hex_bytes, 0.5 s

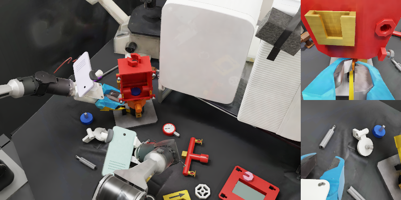R -131 1052 597, -62 67 40, 21 -34 92, 36. L -104 1024 828, 84 50 19, 22 0 -97, 10. Camera 1119, 0 78 63, 100 0 0

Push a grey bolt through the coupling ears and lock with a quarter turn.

84F7178C2787934B5EBC5800800800800800800FFF
